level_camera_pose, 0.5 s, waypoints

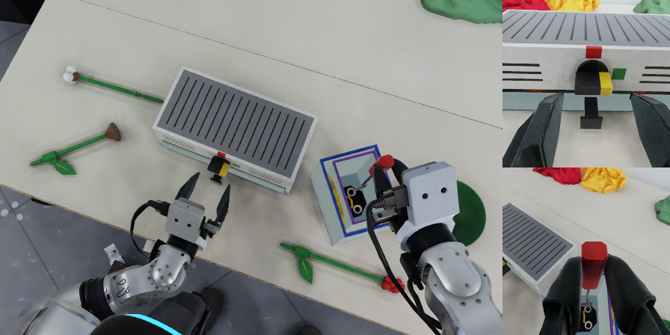R 167 567 155, -26 41 87, 96 -2 29, 17. L -65 758 178, 37 17 91, 93 -1 -38, 51. Camera 827, 0 96 26, 100 0 0
R542642289474541587596498529017 L484690294537517591593499462051

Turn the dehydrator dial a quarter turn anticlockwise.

R541629289474543586595494532010 L485691301537518591593499462052
